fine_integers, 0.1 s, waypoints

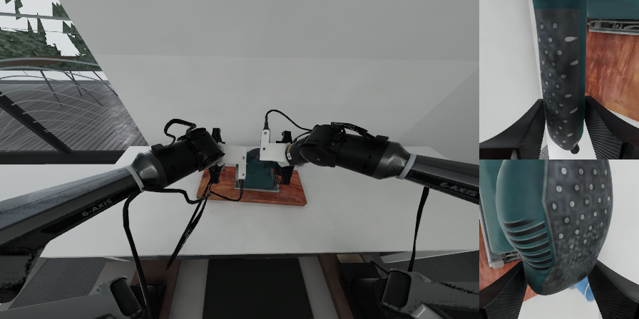R 349 -93 179, 56 7 -82, 83 -8 56, 60. L 360 118 189, 65 0 -76, -76 1 -65, 37. Camera 32 55 526, 68 -3 -73, -2 -100 2
34938,-9315,17873,19713,18533,6811,6042,35952,11790,18863,-17980,18208,-6616,3668

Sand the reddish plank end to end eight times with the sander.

34768,-11479,17791,19748,18535,6673,2416,35773,9897,18862,-17953,18216,-6647,0
